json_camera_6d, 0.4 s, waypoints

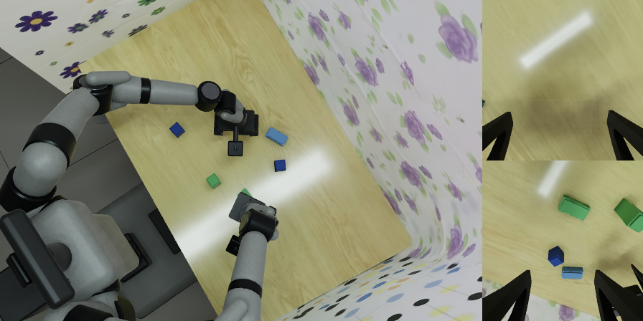R 32 128 1274, 6 -2 100, -90 -43 4, 54. L -14 -83 1474, -1 35 94, -100 -3 0, 81. Camera 1512, 0 -12 -99
{"right": {"position": [0.032, 0.128, 1.274], "rotation": [-0.433, 0.900, 0.043, -0.900, -0.434, 0.041], "gripper": 0.054}, "left": {"position": [-0.014, -0.083, 1.474], "rotation": [-0.024, 0.937, -0.347, -1.000, -0.025, 0.003], "gripper": 0.081}}

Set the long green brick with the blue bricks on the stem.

{"right": {"position": [0.082, 0.155, 1.221], "rotation": [-0.776, 0.631, 0.002, -0.629, -0.773, 0.083], "gripper": 0.056}, "left": {"position": [0.042, -0.094, 1.462], "rotation": [-0.288, 0.958, -0.004, -0.957, -0.288, 0.033], "gripper": 0.082}}
